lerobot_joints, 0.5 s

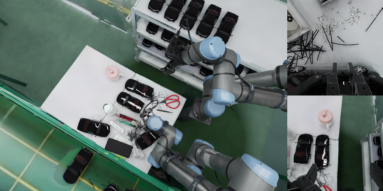R joints -73 -54 -112 -76 82 15, 379 -272 417, 48 0 -88, -2 -100 0, 88. L joints -99 -83 -141 -45 90 22, 304 28 53, 0 0 -100, -53 -85 0, 20. Camera 352 75 1212, 7 -18 -98, -92 -40 0
{"right_j1.pos": -73.1, "right_j2.pos": -54.5, "right_j3.pos": -112.3, "right_j4.pos": -75.6, "right_j5.pos": 82.0, "right_j6.pos": 15.4, "right_grip.pos": 100, "left_j1.pos": -98.9, "left_j2.pos": -83.3, "left_j3.pos": -141.2, "left_j4.pos": -45.3, "left_j5.pos": 90.2, "left_j6.pos": 22.1, "left_grip.pos": 23}

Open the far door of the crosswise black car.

{"right_j1.pos": -73.1, "right_j2.pos": -54.5, "right_j3.pos": -112.3, "right_j4.pos": -75.6, "right_j5.pos": 82.0, "right_j6.pos": 15.4, "right_grip.pos": 100, "left_j1.pos": -99.4, "left_j2.pos": -83.4, "left_j3.pos": -140.9, "left_j4.pos": -45.5, "left_j5.pos": 90.1, "left_j6.pos": 28.6, "left_grip.pos": 0}
